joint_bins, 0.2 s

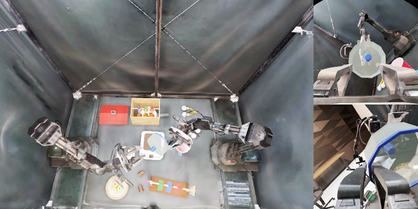R joints -26 -5 41 111 78 -96, -22 -60 310, -66 74 14, 57 61 -55, 2. L joints -31 -12 49 121 62 -79, -45 67 295, 31 -95 9, -49 -24 -84, 53. Camera -226 7 1233, 43 -1 -90, 2 -100 2

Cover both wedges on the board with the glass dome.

128 129 128 129 129 127 0 128 128 128 128 128 128 195
